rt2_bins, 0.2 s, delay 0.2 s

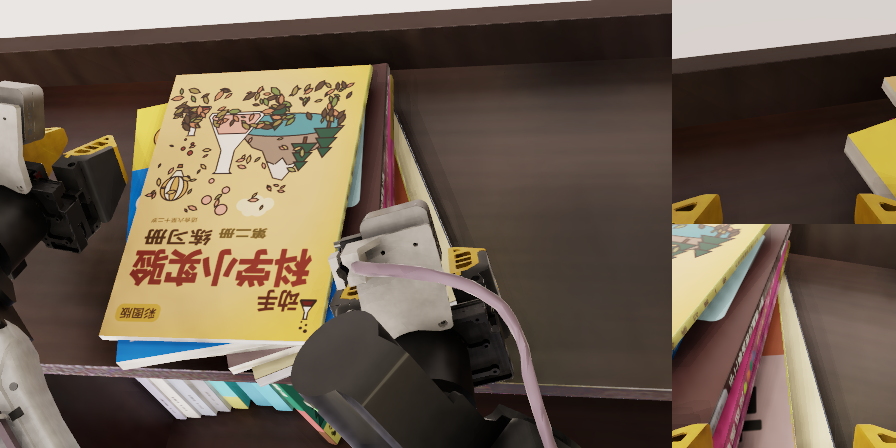R 376 208 449, 90 27 -34, 29 -96 1, 49. L 487 504 459, 93 -17 -32, -18 -98 0, 46. Camera 3 -4 1115, 50 33 -80, 17 -94 -29

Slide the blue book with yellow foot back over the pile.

0 128 128 128 128 128 128 120 128 128 128 128 128 128 129
